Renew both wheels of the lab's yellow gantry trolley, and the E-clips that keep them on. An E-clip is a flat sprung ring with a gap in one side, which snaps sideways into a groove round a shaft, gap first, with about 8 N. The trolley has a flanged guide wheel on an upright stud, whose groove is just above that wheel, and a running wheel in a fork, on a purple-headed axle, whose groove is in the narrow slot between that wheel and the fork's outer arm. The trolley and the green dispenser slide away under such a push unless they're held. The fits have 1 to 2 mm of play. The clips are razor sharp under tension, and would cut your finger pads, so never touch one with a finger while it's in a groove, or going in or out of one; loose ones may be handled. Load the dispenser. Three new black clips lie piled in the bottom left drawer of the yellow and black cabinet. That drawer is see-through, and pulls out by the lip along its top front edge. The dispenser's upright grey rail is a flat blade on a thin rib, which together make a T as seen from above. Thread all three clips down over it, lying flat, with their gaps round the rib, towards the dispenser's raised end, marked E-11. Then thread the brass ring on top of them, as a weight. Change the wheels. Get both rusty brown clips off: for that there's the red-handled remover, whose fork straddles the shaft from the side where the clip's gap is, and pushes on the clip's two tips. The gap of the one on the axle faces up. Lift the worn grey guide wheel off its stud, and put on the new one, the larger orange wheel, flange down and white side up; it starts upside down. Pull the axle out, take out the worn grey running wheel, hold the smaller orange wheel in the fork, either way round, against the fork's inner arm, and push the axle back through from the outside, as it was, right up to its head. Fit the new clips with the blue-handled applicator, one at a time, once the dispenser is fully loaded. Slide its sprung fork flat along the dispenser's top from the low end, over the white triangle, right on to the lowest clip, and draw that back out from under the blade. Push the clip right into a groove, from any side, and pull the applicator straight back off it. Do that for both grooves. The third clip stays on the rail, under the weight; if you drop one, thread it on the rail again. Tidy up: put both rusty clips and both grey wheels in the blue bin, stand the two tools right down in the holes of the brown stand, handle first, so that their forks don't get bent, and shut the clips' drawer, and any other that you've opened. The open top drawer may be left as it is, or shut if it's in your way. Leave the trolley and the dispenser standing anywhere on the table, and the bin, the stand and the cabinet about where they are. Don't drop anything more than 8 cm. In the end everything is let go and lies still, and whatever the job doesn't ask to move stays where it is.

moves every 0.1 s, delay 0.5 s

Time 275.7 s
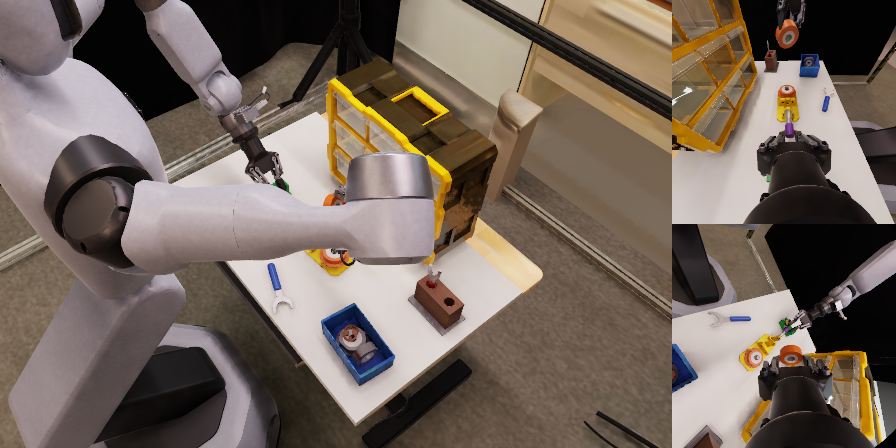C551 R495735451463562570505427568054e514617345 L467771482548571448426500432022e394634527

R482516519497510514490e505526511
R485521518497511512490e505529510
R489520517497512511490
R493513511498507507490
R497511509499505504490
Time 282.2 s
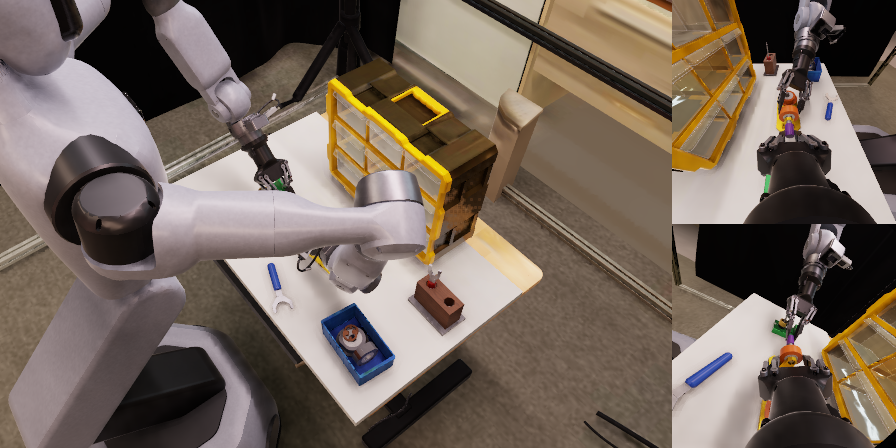C551 R481771468466550580563449558054e518652371 L473771475548571448426500432022e399635525

R501503498
R501503498
R502502498
R502502498
R502502498 L502500498
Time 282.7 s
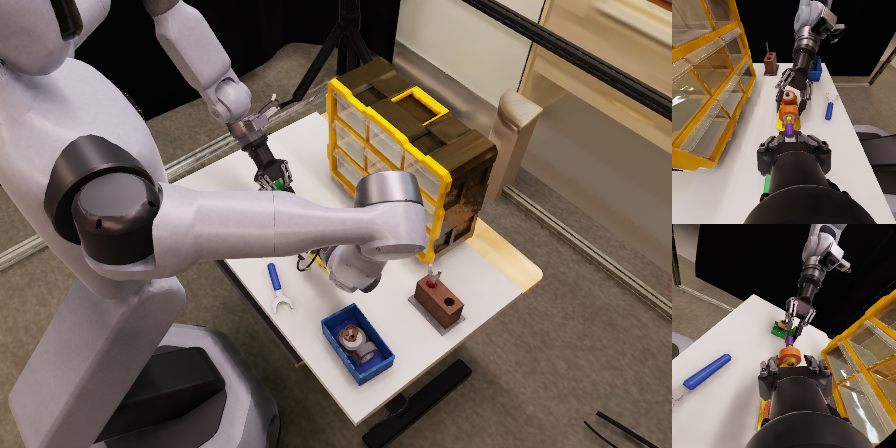C551 R480770469466549580563449558067e518652371 L473771475548571448426500432022e399635525

R502502498 L504500496
R502502498 L505500495
R502502498 L505500495
R502502498 L503500497
R502502498
R502502499
hold
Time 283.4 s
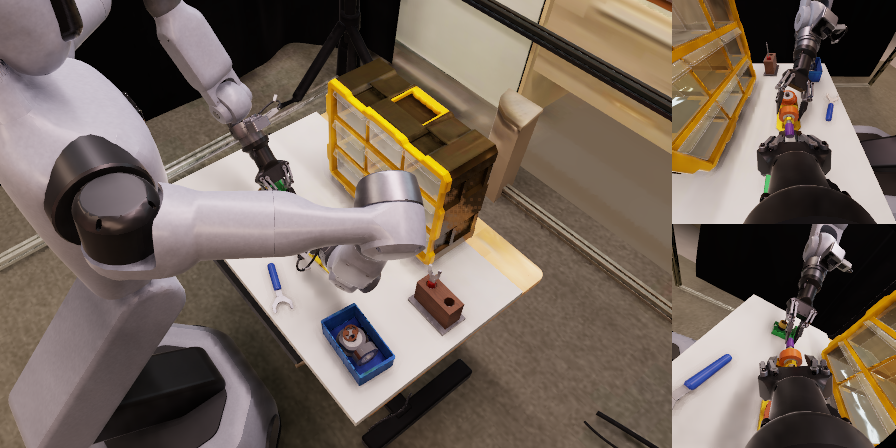C551 R480770469466549580563449558067e518652371 L474771474548571448426500432022e400636525

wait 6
R501493496 L500500500500500500517
R503486492 L500500500500500500517
R505480491 L497493504500500500476
R504478490 L494486507500500500466
R503480491 L489480514501500500476
R502483492 L486477517501500501479
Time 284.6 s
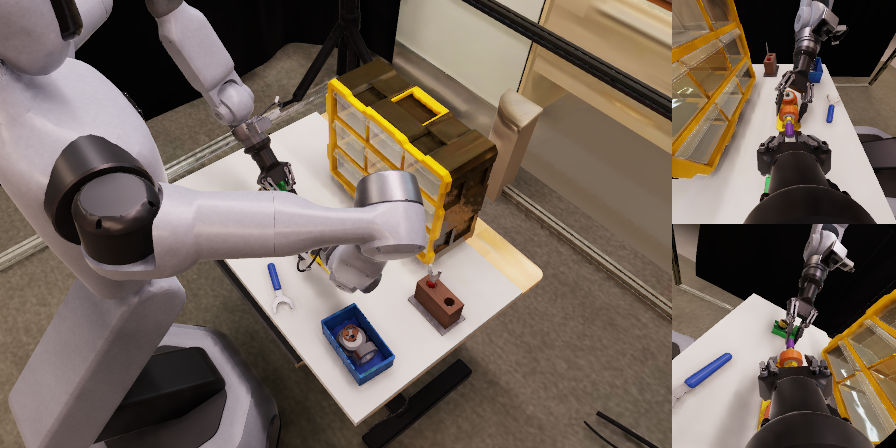C551 R481770468466549580563449558067e518650370 L475771473548571448426500432023e400635525

R500490495 L491495514503500502479
R499495499 L498511507504501502479
R498498500 L499517502504501503490
L500509502
L505502497e501504500
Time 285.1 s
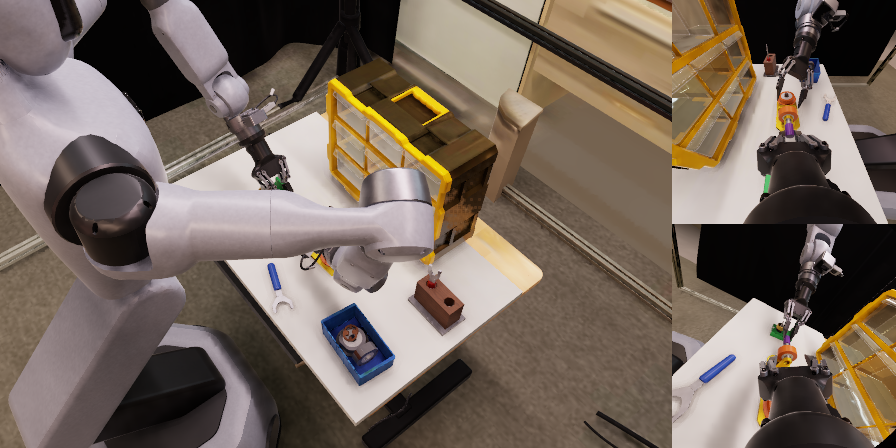C551 R483761463466550580563449558067e519643365 L470766478546572449426499432021e397632526

Re500503494 L506502494e502505500
Re500503494 L506502493
L504501495
R498500501 L503501495
L503501496
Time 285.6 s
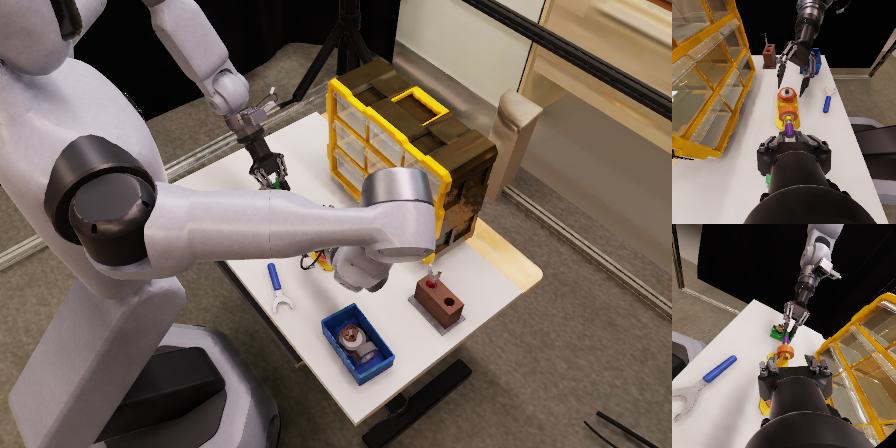C551 R483760462466549580563449558067e519642363 L469770479543576452426500433021e398631525

L503501495
L503501495
L503500495
L503500495
L502500496
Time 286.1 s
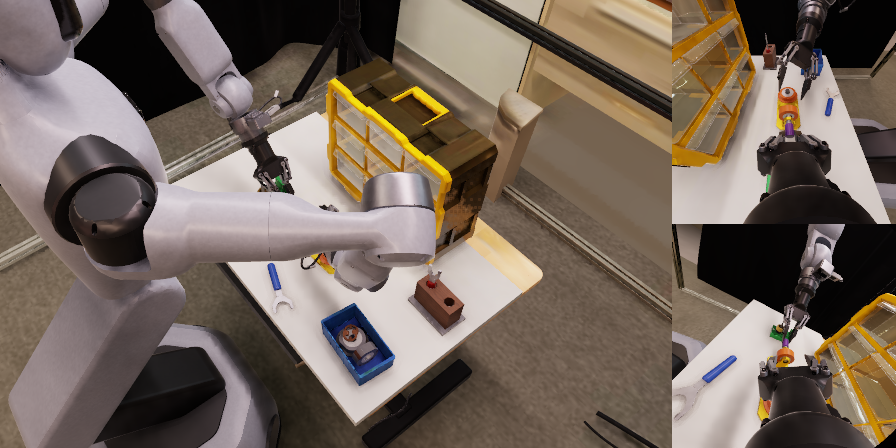C551 R483760462466549580563449558067e519642362 L472770477544576452426500432021e399632525

L500500497
hold
hold
R503496492
R506491485499501501500
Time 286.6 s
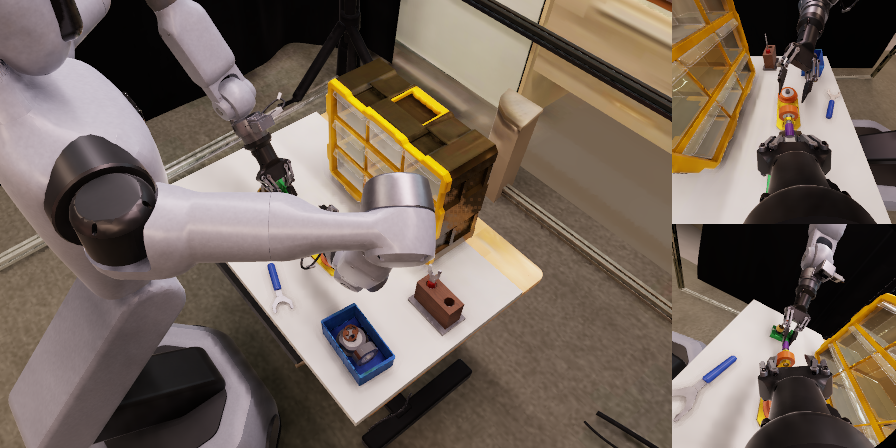C551 R483760462466549580563449558067e519642361 L474770475544576452426500432021e401632524

R513492481492502502507
R515494482487502504507
R520497485486503504505e498478491
R522503484484503503500e498483494
R522506487484503503500
R523507490484503503500
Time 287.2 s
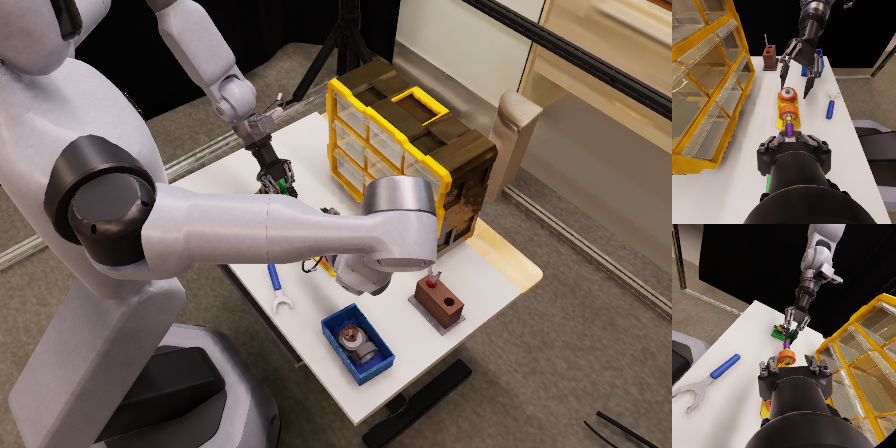C551 R485759457466553577565454561069e519639359 L474770475544576452426500432021e401632524

R521512490483503504500
R521514492484504504500
R516516497486503503500
R510518499487502502500
R505511501493501501500
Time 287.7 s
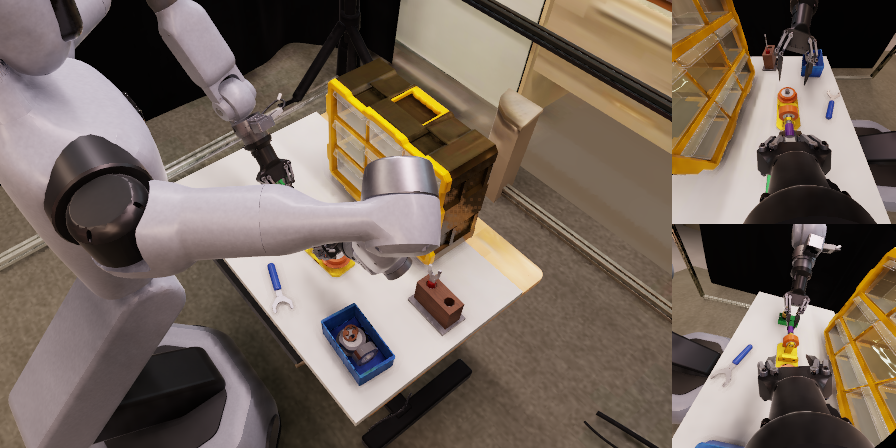C551 R493761448464571560571479568073e518630359 L473770475544576452426500432021e401632524

R503509503
R500511503
R498511503
R499508503
R500505503
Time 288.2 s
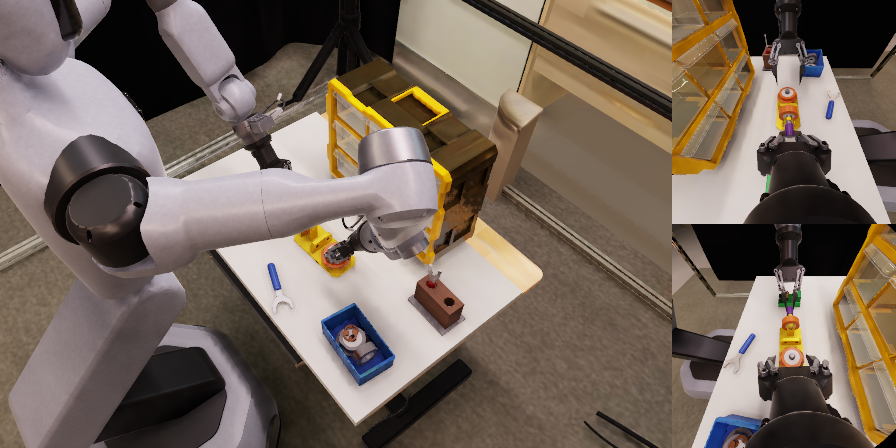C551 R499769446461581544574499567073e518630368 L473770475544576452426500432021e401632524

R500505503
R500506503
R500507503
R500506503
R500503503
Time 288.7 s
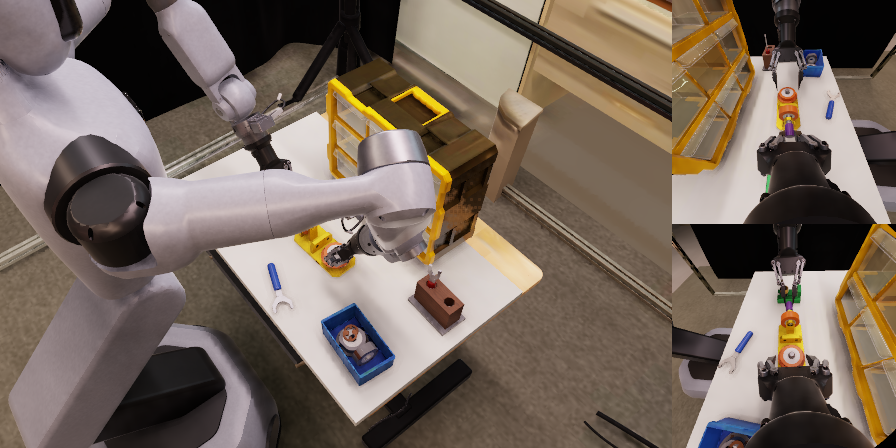C551 R498774447461582543574500567073e518634371 L473770475544576452426500432021e401632524

hold
hold
hold
hold
hold
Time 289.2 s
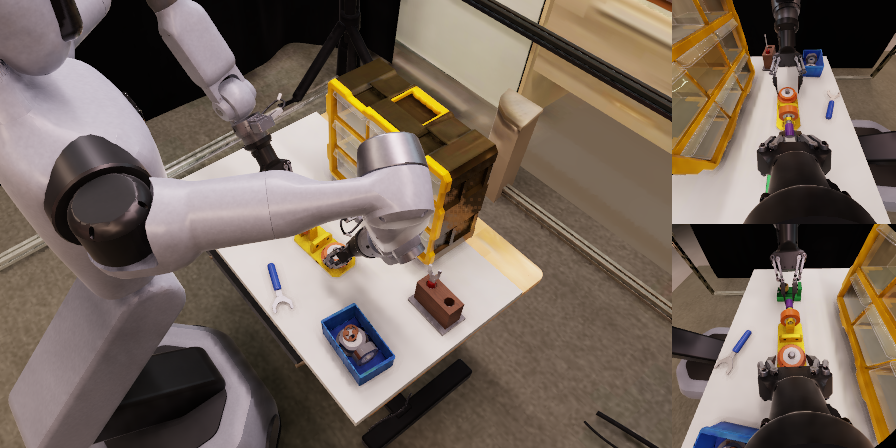C551 R498777447461582543574500567073e518636373 L473770475544576452426500432021e401632524

hold
R501500500499501500460
R501500500499500500460
R500499500500500500460
R500499500500500500460
R500499500500500500460
R500499500500500500460
hold
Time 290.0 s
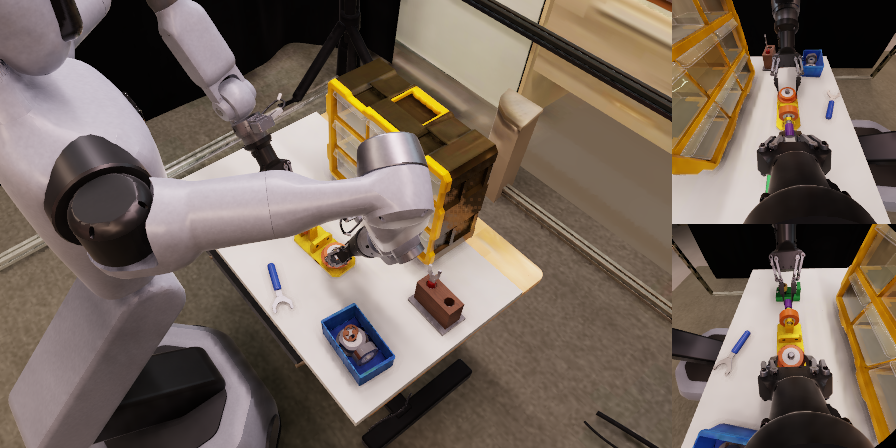C551 R498777448462582543575500567058e518636373 L473770475543576452426500432021e401632524

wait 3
L501500500
L502500500
L503500499
L504500498
L504500497
L504500498
L504500498
L504500498
L503500500
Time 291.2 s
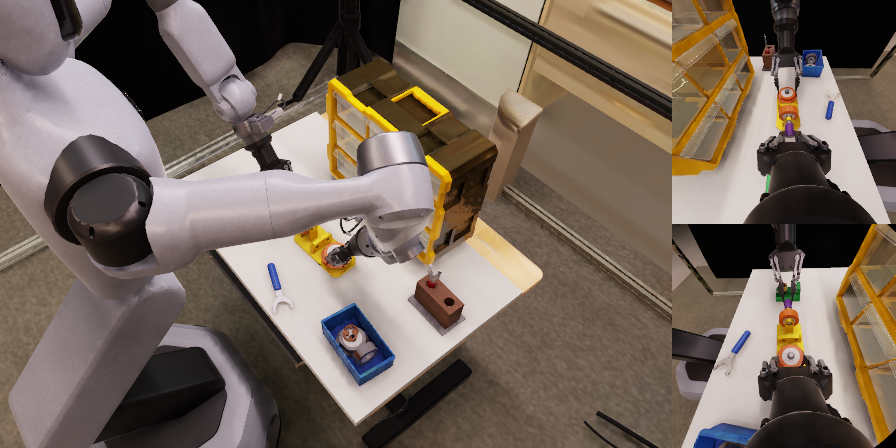C551 R498777448462582543575500566058e518636373 L474770474543576452426500433021e401632524

L502500500
L502500500
L503500500
L503500500
L502500500
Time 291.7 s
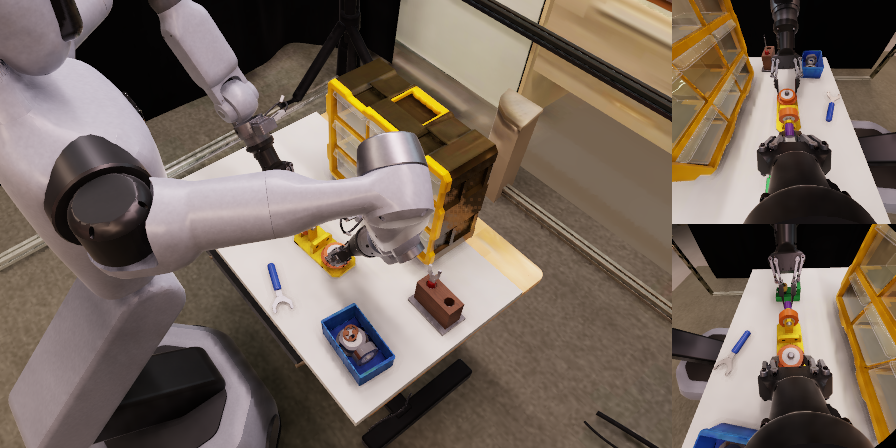C551 R498777448462582543575500566058e518636373 L475770473543576452426500433021e402632524

L502499500
L502499500
L502500500
L502500500
L502499500
L502499500
L502500500
R500500500500500500517 L502500500500500500517
R500500500500500500517 L502499500500500500517
R500500500500500500514 L503499500501500500515
L503500502
L503499502
L503498503
L503498503
R502493497 L500492507
R504485495 L498485511
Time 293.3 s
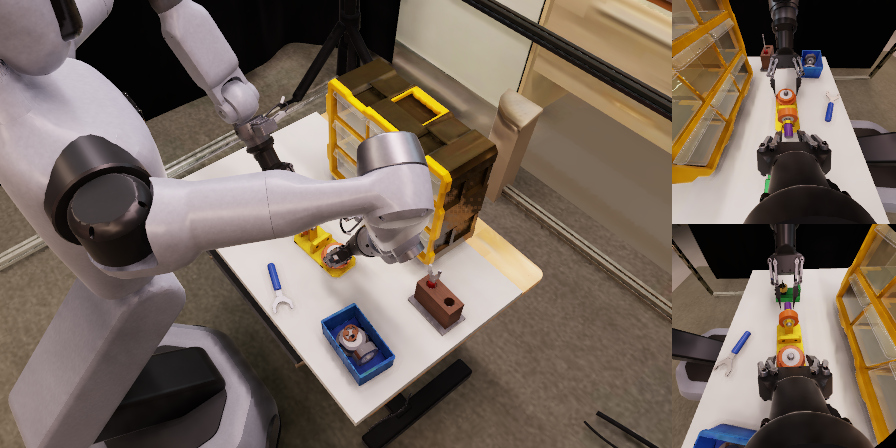C551 R498776448462582543575500567073e518636373 L475771472542577452425499433037e402632524

R507473494501500501500 L493475515
R507465493502501502500 L490468516501501500500
R506465501505502504500 L488472500503506501494
R501470508507503506500 L488478483504510501494
R499478508506502505500 L489483477503509501500e499484496
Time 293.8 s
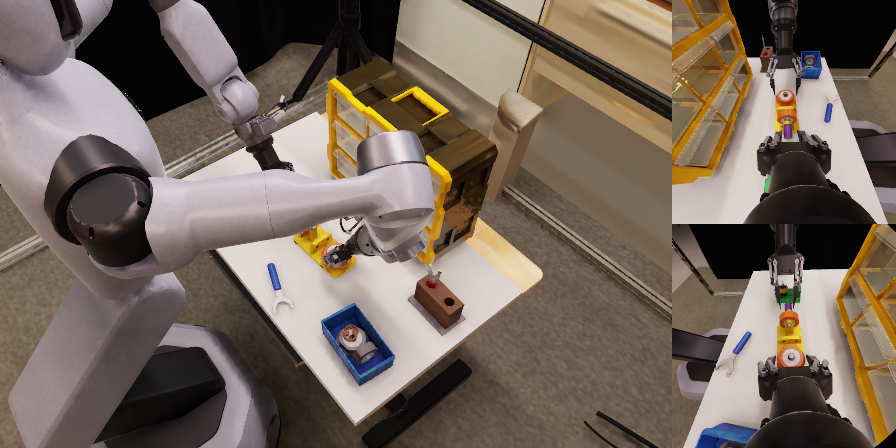C551 R498773448461582543575500567073e518634371 L474768473543577452426499433037e401629524

R499486506505501504500 L493492476503508501500e505491496
R500491505504502503500e501506488 L495498469503508501500
R501494503504502503500e501507489 L496500467503508501500
R499497501502501502500 L496503468503508501500
L498507468503508501500
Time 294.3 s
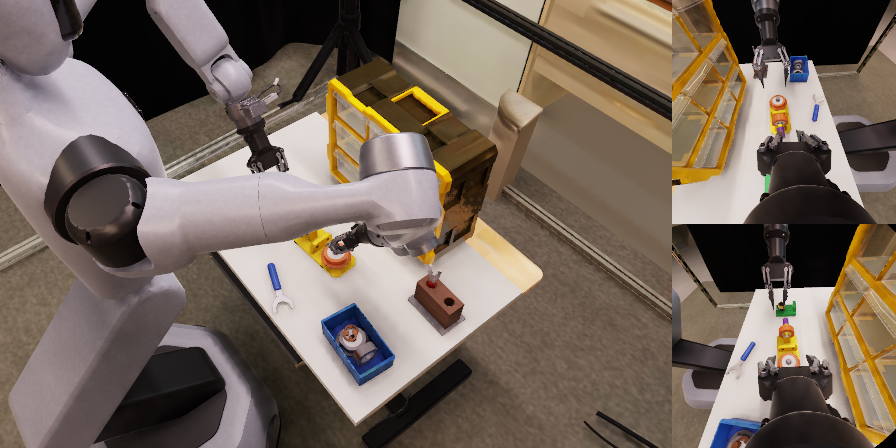C551 R500758448457575550576500565073e518628362 L467757470535580451418500442032e398619523

L497508467503507501500
L497512469503507501500e521512492
L498514469502507501500e522515491
L500514472502506501500
L502508486502503500500
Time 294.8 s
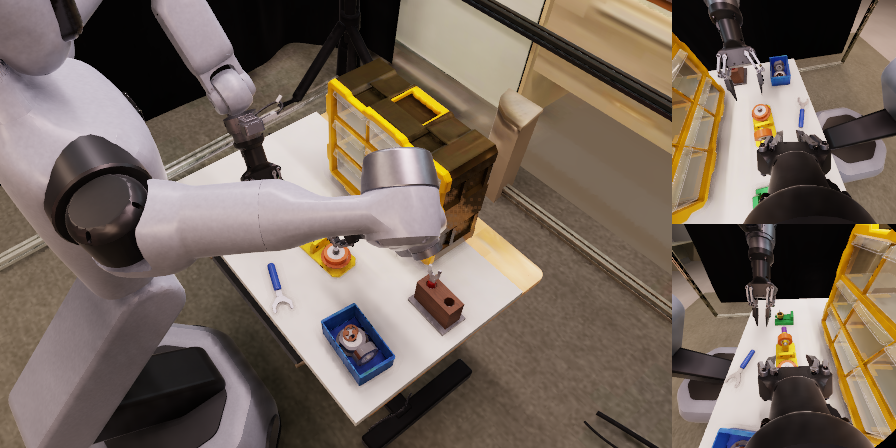C551 R500755450455571555577500563073e518628359 L464758454526583450411500455032e406618519

L503509492501502500500
L503513492502503500500
L503513491502503500500e506517499
L504510494501502500500e500517503
L504507496
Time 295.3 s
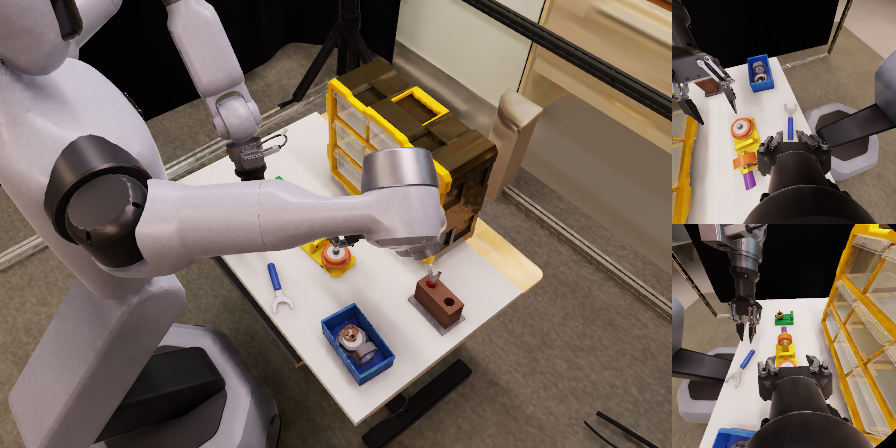C551 R500755450455571555577500563073e518628359 L462764439518585451406500465032e416624515

L504506498501500500500
L504507500
L505507500e497512504
L504508501e495514505
L503507500500500500500
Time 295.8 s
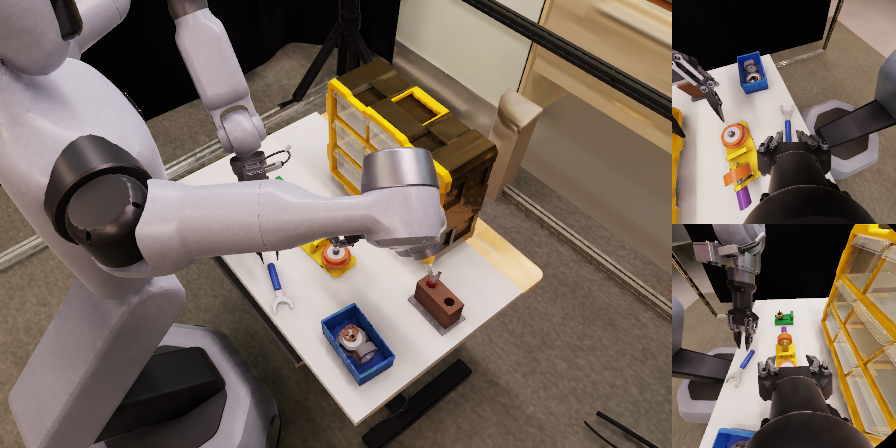C551 R500755450455571555577500563073e518628359 L461769435515586451405499470032e419630514

L504504501
L504501502
L503500502e496503503
L503500502e496503503
L503500502
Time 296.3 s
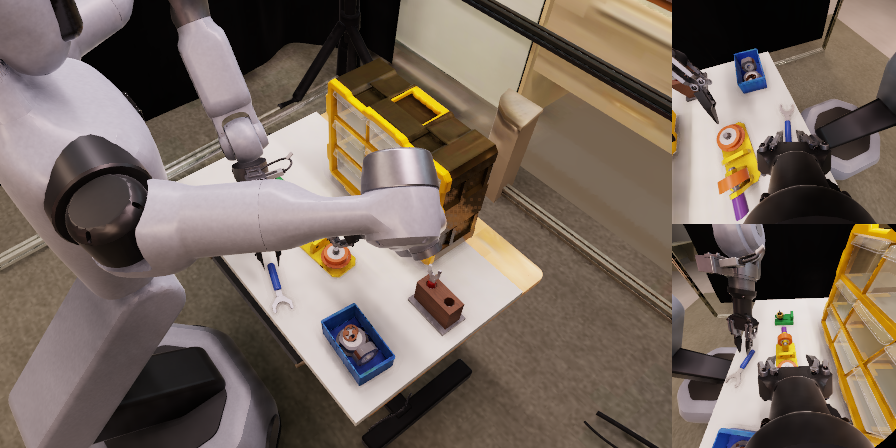C551 R500755450455571555578500563073e518628359 L461773434514586452404499471032e420634514

L503500503
L503500503
L502500502
L502500501
hold
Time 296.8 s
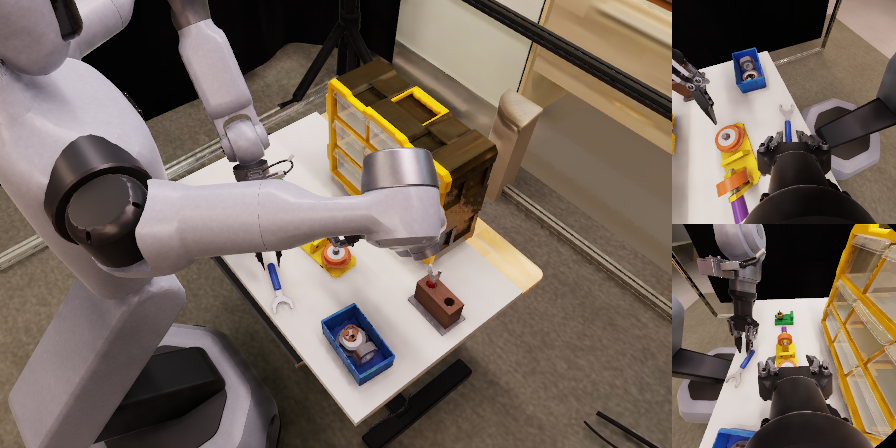C551 R500755450455571555578500563073e518628359 L462773433514586452404499471032e419635514

hold
hold
hold
L501506499
L501513497
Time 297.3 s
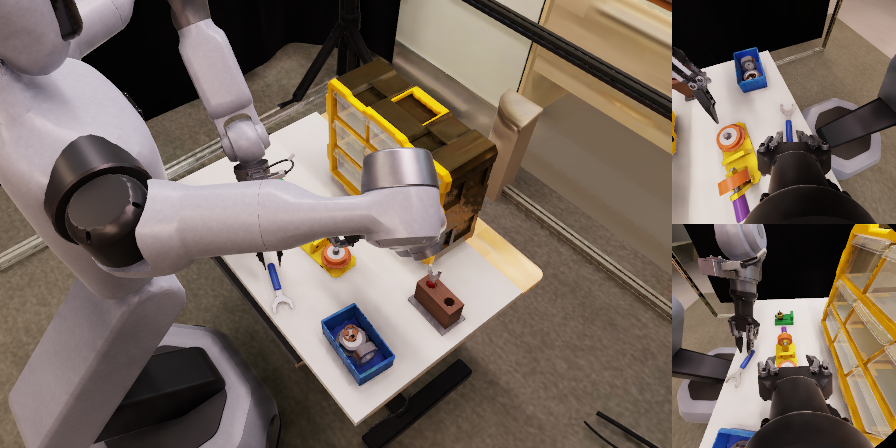C551 R500755450455571555578500563073e518628359 L462773434514587452404499471032e419636514

L500510497
L500509497e497513502
L501510498e497514502
L500510497
L500506498
L501505497
L501506497500499499500
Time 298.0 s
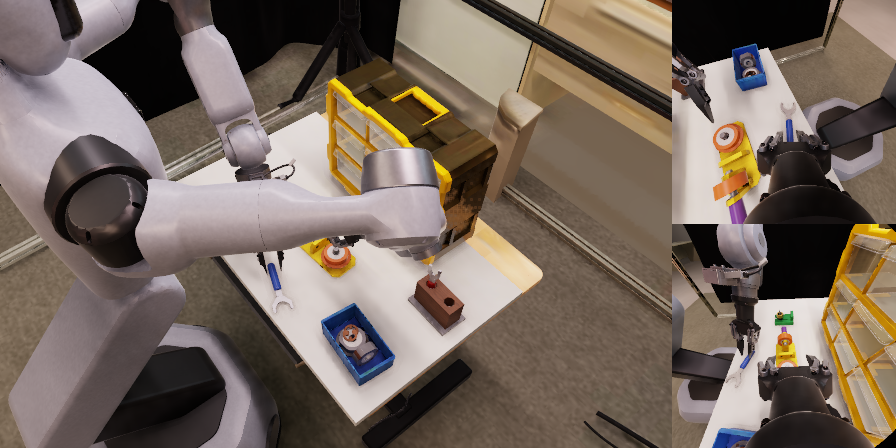C551 R500755450455571555578500563073e518628359 L463777434514587452404500471032e420639514

L501507497
L499507498
L500505499
L500503499500500500468
L500501499500500500468
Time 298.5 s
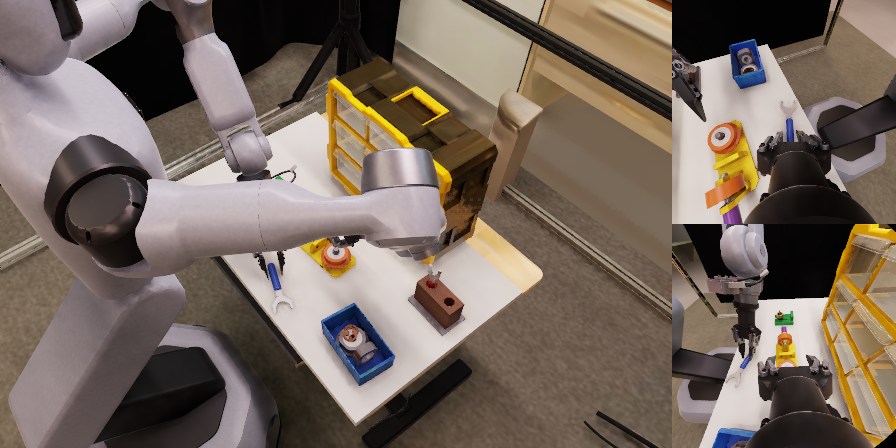C551 R500755450455571555578500563073e518628359 L464781433515587452405500470032e420643514

L500500499500500500480
L500500499500500500483
L500500499500500500483
L500500500500500500483
hold
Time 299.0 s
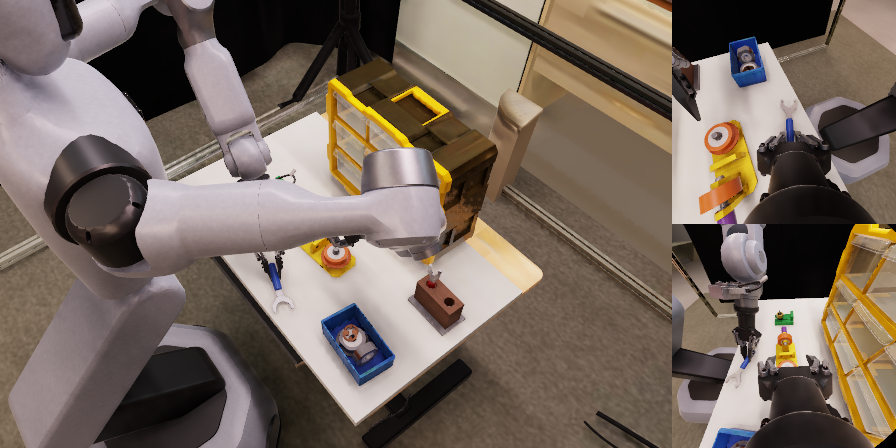C551 R500755450455571555578500563073e518628359 L463783432515587452405500469018e421645513

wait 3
R494499509500500500460 L500492500
R488497518500500500460 L500483500
R481495526500499500468 L500477501500498500490
R480495529500499500487 L499476501500495500490
R481495528 L499478501500495500490
R481497527 L496481505500493500490
R480498528 L494484510500490500490e476494515
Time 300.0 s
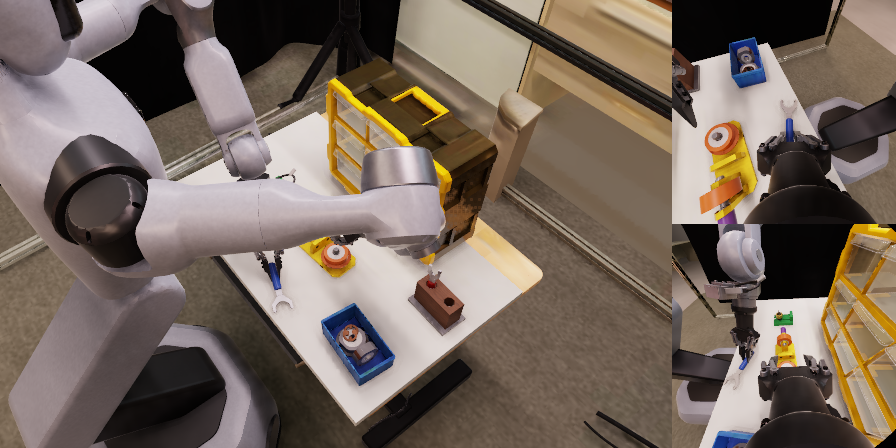C551 R498754453456571555578500563043e518628361 L463780432515587453405500469018e420643514

R478498530e499507517 L490485512500489501490e473496516
R486498519e500506509 L495489505499493500490
R486500519 L494491507500493500490
R484502525 L491491514500490501490
R478501531 L488490517500489501490
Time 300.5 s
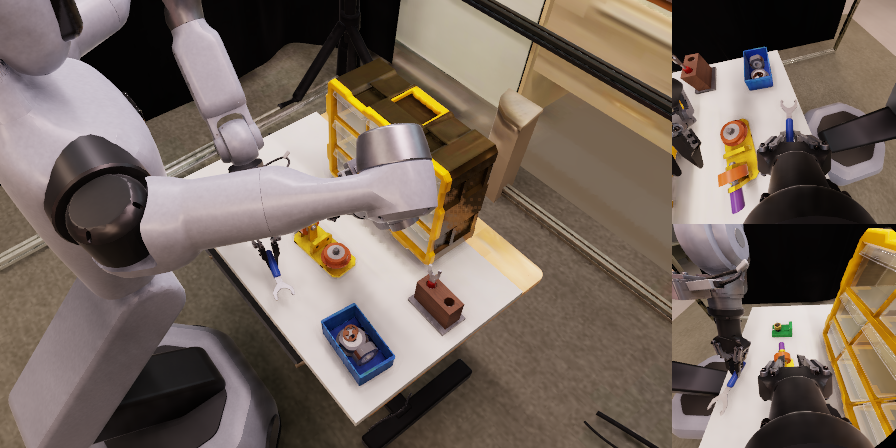C551 R488753467455571555578500563031e518629370 L462771435520587456410499457018e413637518

R488501520 L492494510500493500490
R488504519 L491495510500493500490
R486508524 L489494517500490501490
R479508530 L486494521501488501490
R483514527 L484493524501486501490
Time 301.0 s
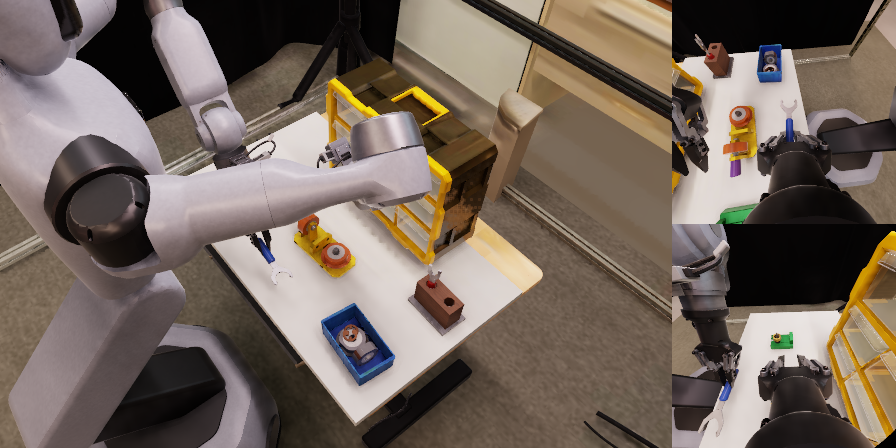C551 R479753480455571554577501563031e516632379 L458766442527588460419499442018e402635524

R484519524e495527517 L479493526500484501490
R491515514e498522507 L486495518500489501490
R494512509 L485496517500490501490
R497513509 L485495526501486500490
R496511506 L485498520500489501490
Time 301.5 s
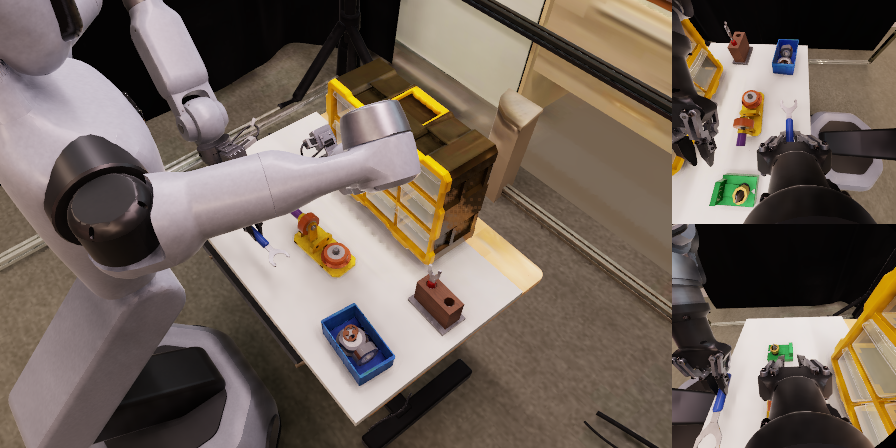C551 R471757492455571555577500564031e514637389 L452763451533588467431498427018e388634528

R499504503 L486497518500489501490e467502501
R501499502 L484497526501485501490
L487498518500489501490
L486498518500490501490
L484497526500485500490
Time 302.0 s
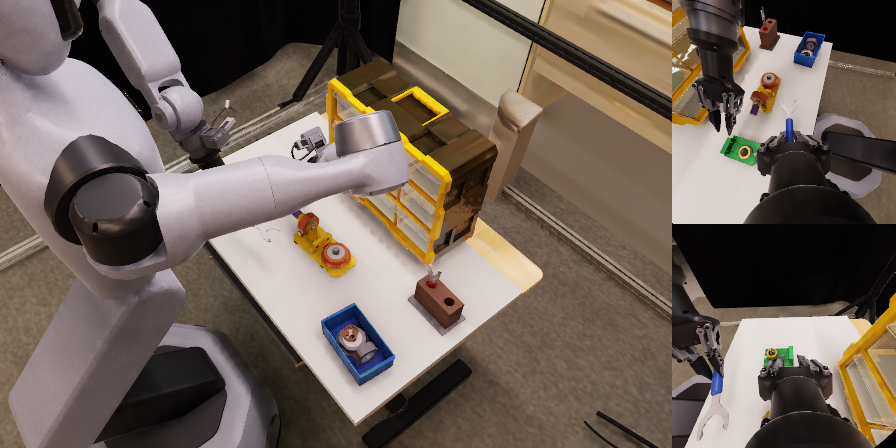C551 R467764497455571554577501563031e512645394 L444762463538589475449498414018e371633530

Re501504496 L487499519500489500490
Re501504496 L488499517500489501490
L487498521501487501490
L488499517501490500490
L491499513500491500490
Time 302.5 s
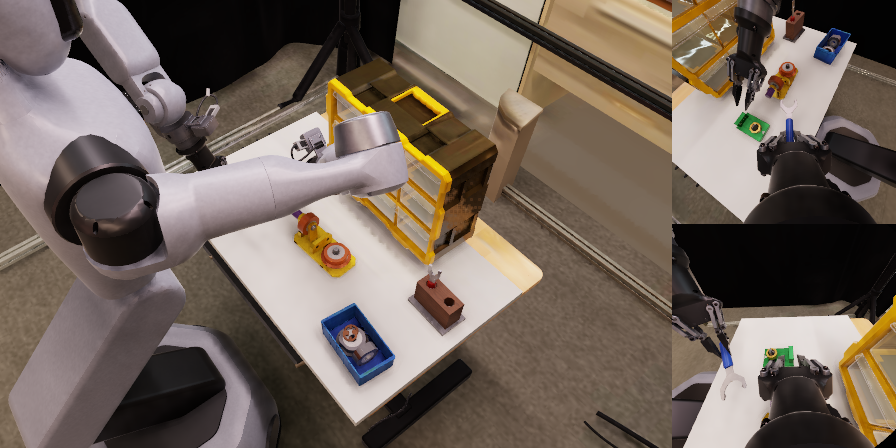C551 R467764497455571554578501563031e512646395 L437761475542590486471498404018e355634529

L492499513500490500490
L493499512500491500490
L494499509500493500490
L497499506500496500490
L498499504500496500490
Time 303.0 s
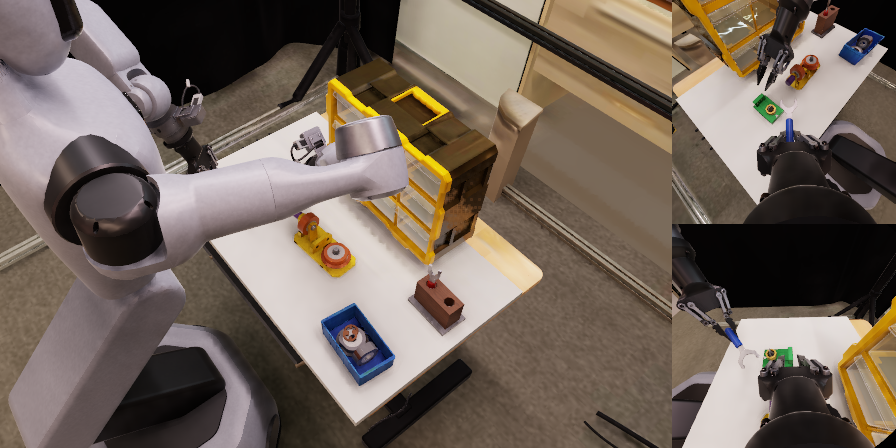C551 R467764497455571555577500563031e512647394 L431761484542591495490499401018e341635527

L498499505500494500490
L497499505500493500490
L496499505500494500490
L498499503500496500490
L499499502500495500490e504499502
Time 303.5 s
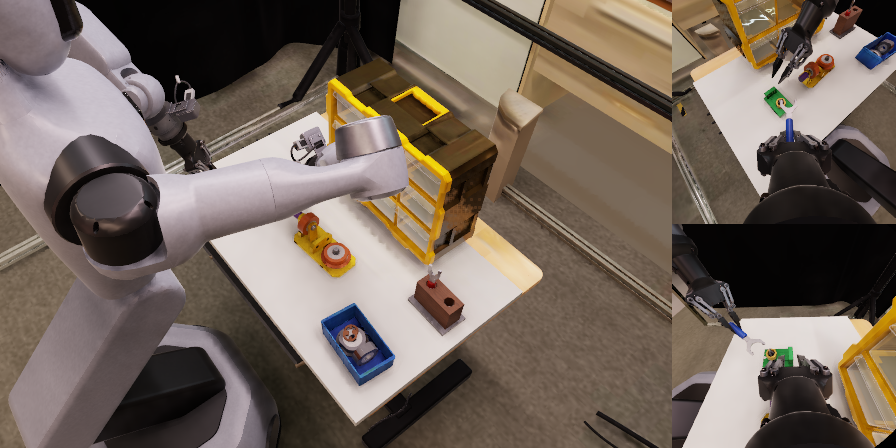C551 R467764497455571555577500563031e512647394 L428761489542591500502499400018e336636524

L499500501500493500490
L499500500500496500490
hold
hold
hold
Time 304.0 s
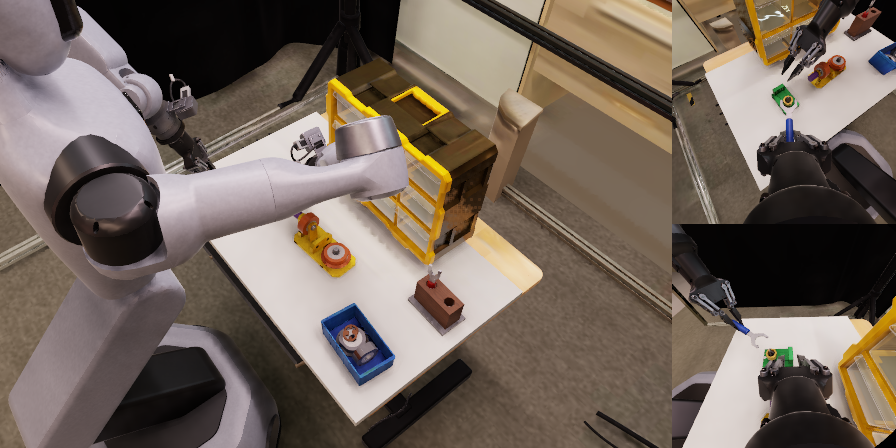C551 R467764497455571555577500563031e512647394 L426761491541591505513500401018e334636524

R498506502
R496512505
R494515507
R496515508
R498509505
R498507504
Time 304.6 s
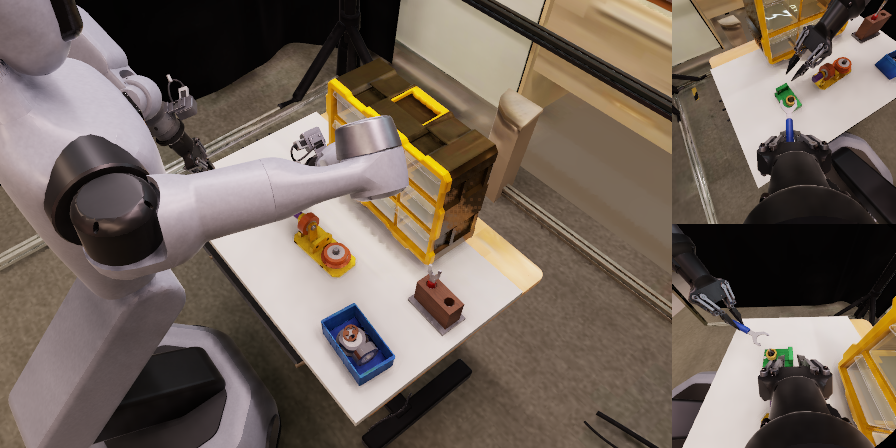C551 R467765497455571554577500563031e512648395 L426761492541591506516500401018e336636524

R498508505
R497509505
R498506504
R499504503
R498505504
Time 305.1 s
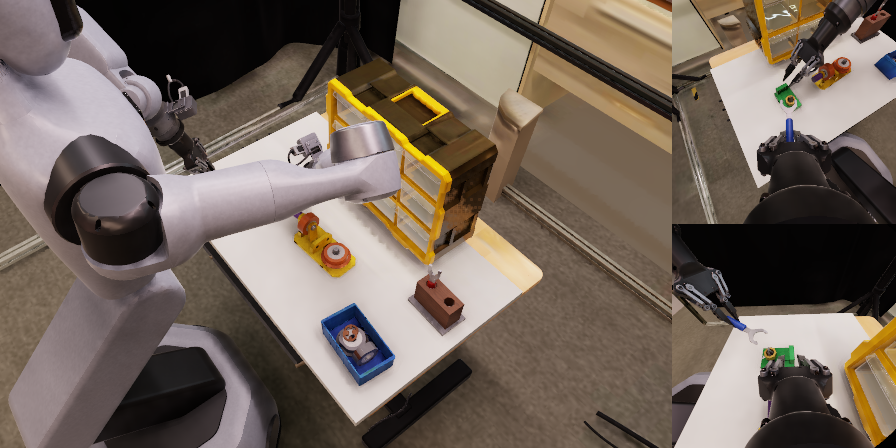C551 R465771500455571554577501563031e510652398 L426761491541591506516500401018e335636524

R498506504
R498507504
R499505503
R499502502501500500469
R500500501501500500469
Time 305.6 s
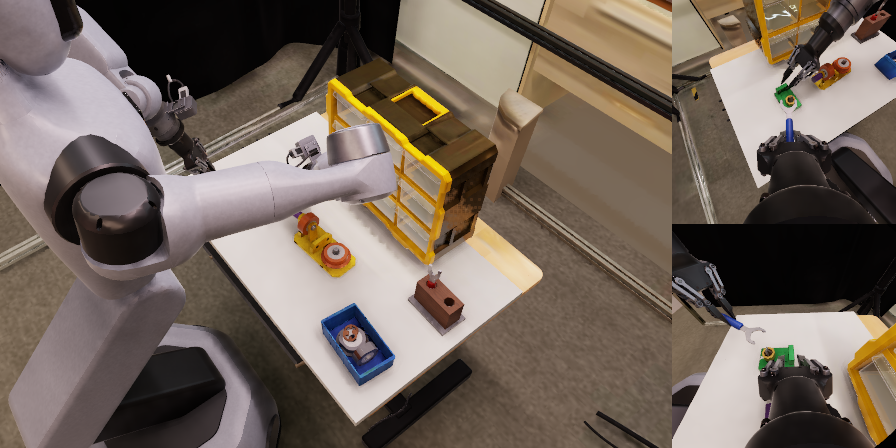C551 R464774501455571554577501563031e509655399 L426761491541591506516500401018e335636524

R500500500500500500481
R500500500500500500486
R500500500500500500486
R500500500500500500486
hold
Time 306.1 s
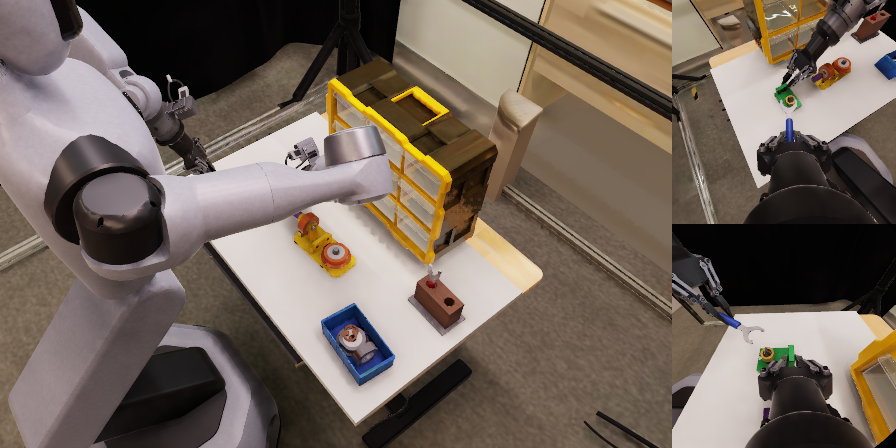C551 R463776502455570555577500563014e508657400 L426761491541591506516500401018e335636524

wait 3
R500495500500501500490
R500491500500503500490
R501490499500507500490
R501490501501511500490
R498491499501515501490
R497491497501517502490
R496493495501517502490
R495495495501516501490
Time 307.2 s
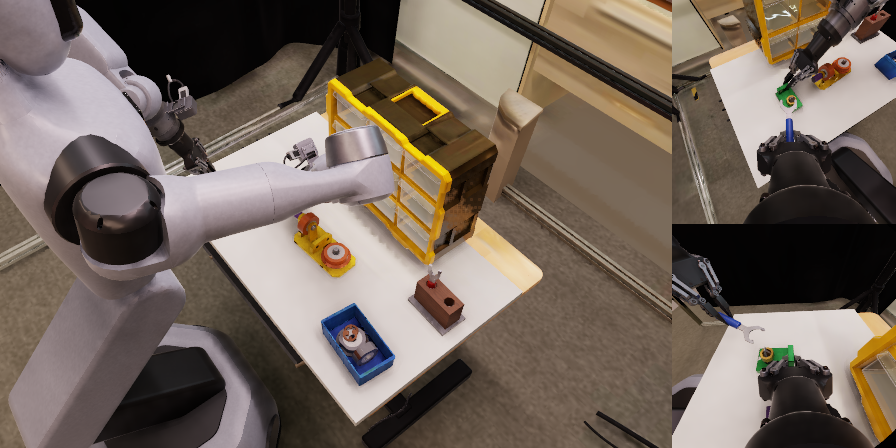C551 R464775501459572556581500559014e509656398 L426761491541591506516500401018e335636524

R494496497501514501490e500501499 L497506499
R495497498502513501490e499500504 L493513499
R496498500501509500490 L489521499
R496499501501505501490 L489523500
R496498503501503501490 L490520500
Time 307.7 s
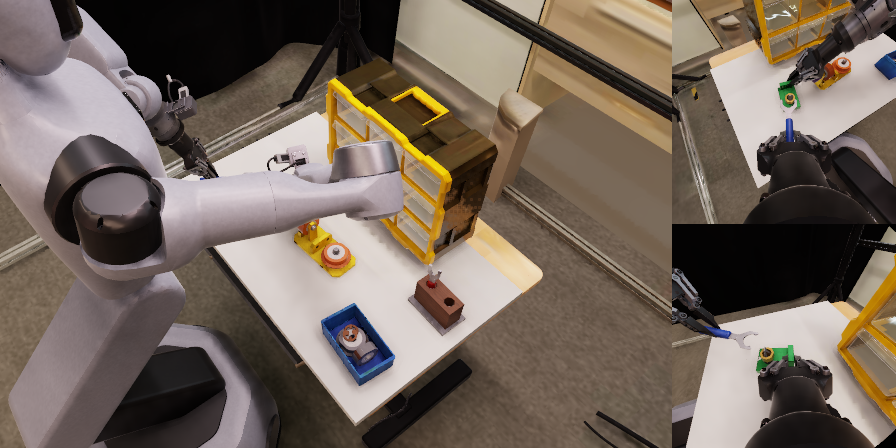C551 R466774498479572566595500531014e512657392 L426761491541591506516500401018e336636525

R498498504e498496508 L496517501
R498499505e497494510 L501514501
R500500504 L503511502
R502500503 L503509503
R502500502 L501506503
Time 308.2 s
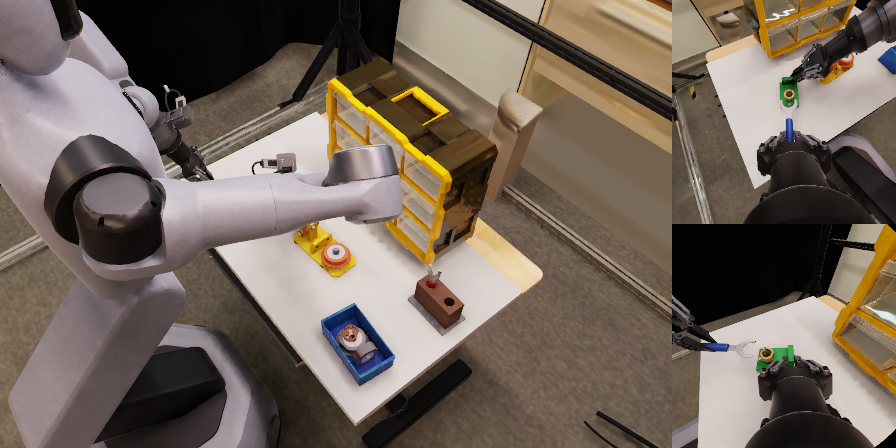C551 R466776496489572569599500516014e512658392 L423769491542591506517499401018e340638526

R501500501 L502505503
Re498494507 L504505502
Re498493507 L506505503
L505505503
L502503503
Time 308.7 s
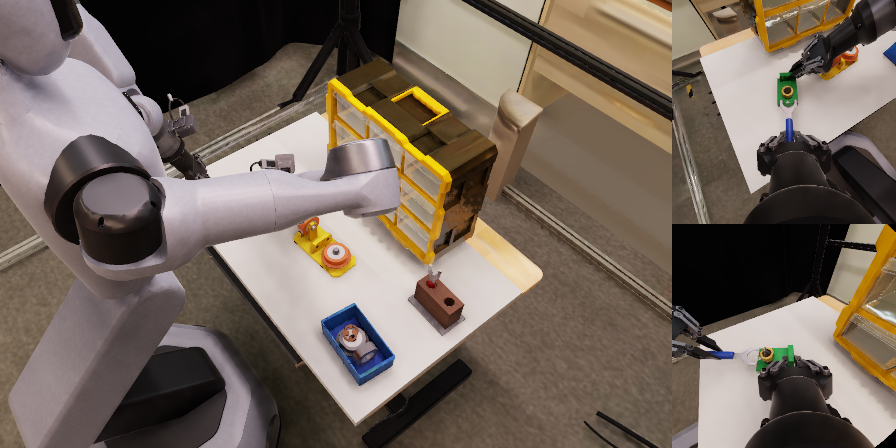C551 R465776498489571570599501516014e511657395 L424774491541591506516499401018e347640528

L500502502
L500501502e505498501
L500501502
L499500503
L500500503
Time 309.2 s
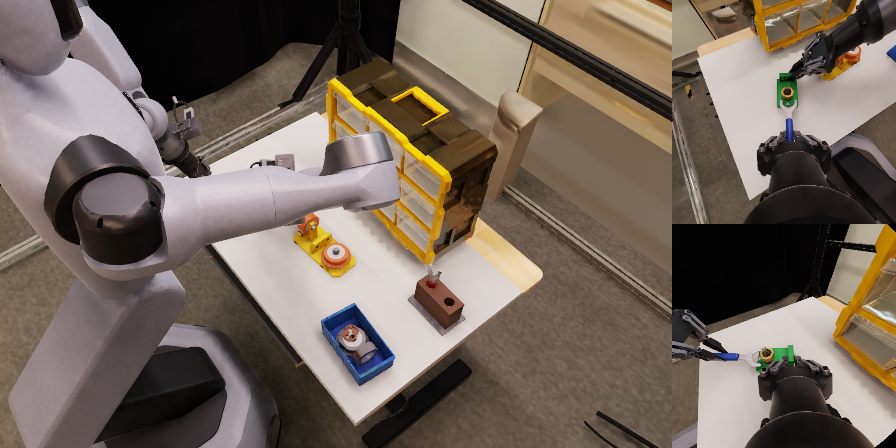C551 R465776498489570570599500516014e510656396 L426776491541591506516499401018e351641529

L500500503
L500500502
L500500502
L500500503
L500500502
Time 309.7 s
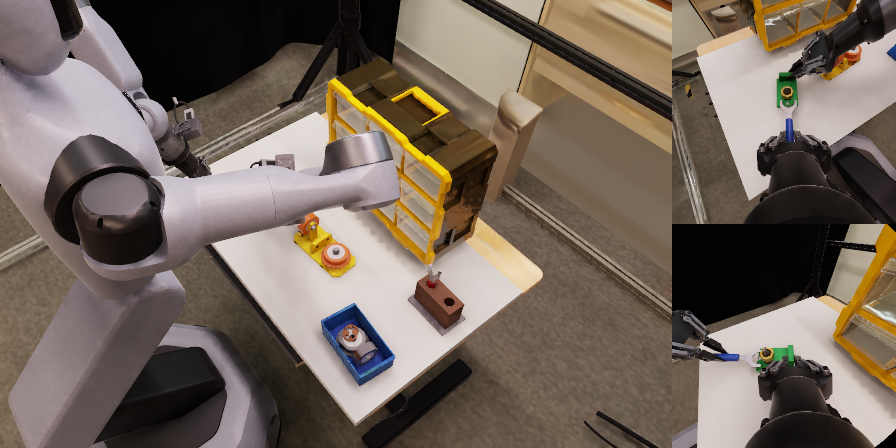C551 R465776498489571570599500516014e510656396 L426776491541591506516499401018e352641529

L500500502
L500500502
L503502503
L506504503
L508504503
L507503502
L507502502
L507501502
L507501503e513497502
L507501503e514496502
L505500503
L506500503
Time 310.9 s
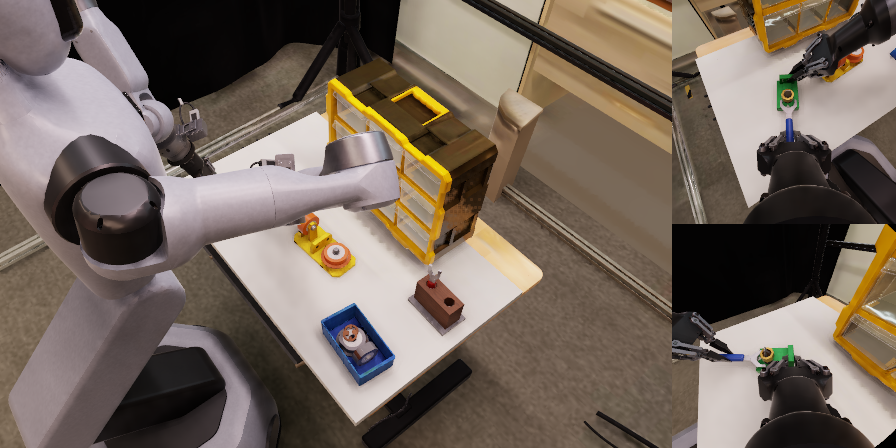C551 R465776498489571570599500516014e510656396 L429777491541591506516499401018e356641530

L508500503
L507500503
L504500503
L502500502
L501500502
